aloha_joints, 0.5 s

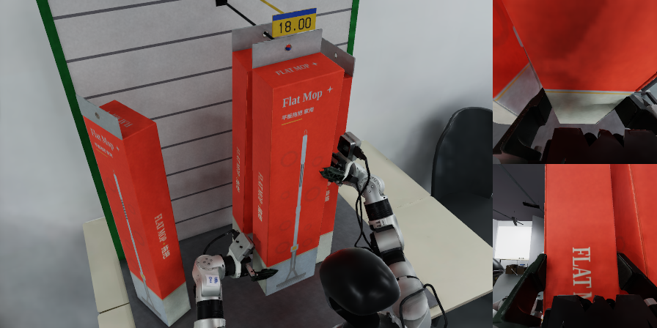R joints -99 -40 2 44 77 36 65, 312 -50 520, -9 79 60, 99 10 3, 75. L joints -66 53 -20 14 -40 28 -77, 322 55 221, 5 -96 -28, -100 -4 -3, 75. Camera -360 359 1104, 74 -28 -61, -38 -93 -3
[-1.145, 0.924, -0.354, 0.242, -0.706, 0.483, -1.351, 0.92, -1.730, -0.699, 0.037, 0.766, 1.346, 0.628, 1.137, 0.91]

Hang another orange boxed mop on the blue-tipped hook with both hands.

[-1.199, 0.911, -0.437, 0.354, -0.742, 0.411, -1.369, 0.72, -1.761, -0.686, 0.056, 0.850, 1.314, 0.600, 1.157, 0.73]
